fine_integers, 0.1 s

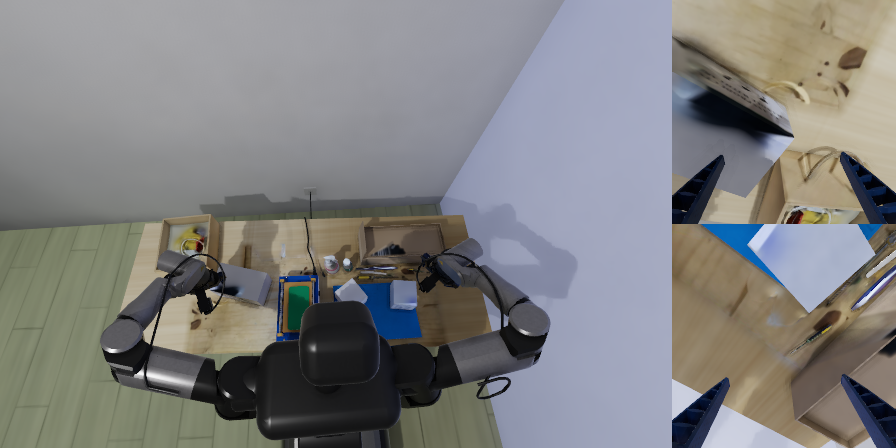R 325 -427 181, 7 -5 -100, 77 64 3, 101. L 336 452 171, -1 9 -100, -33 94 9, 100. Camera 21 -26 1299, 44 -2 -90, -7 -100 -1
32506,-42687,18053,12976,27680,-180,10064,33606,45181,17082,-5256,30860,1384,9954

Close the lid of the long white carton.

32507,-42689,18055,12971,27662,-196,10092,32296,46749,18039,-6203,29968,455,10085
